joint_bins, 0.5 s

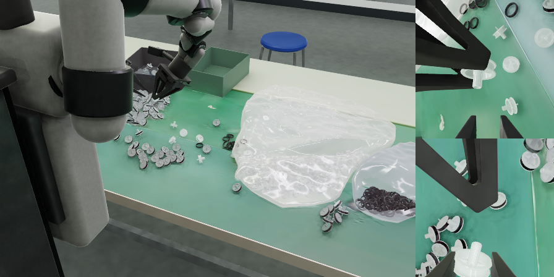R joints -76 -2 -97 -40 65 20 -66, 465 63 137, -33 54 -78, 90 -7 -43, 21. L joints -36 52 -49 -81 -13 -46 -30, 468 112 137, 18 -81 -55, -64 33 -69, 14. Camera -441 -506 692, 76 34 -55, 41 -91 0

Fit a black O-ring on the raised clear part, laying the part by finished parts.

134 122 138 141 107 120 108 43 128 128 128 129 128 128 128 42
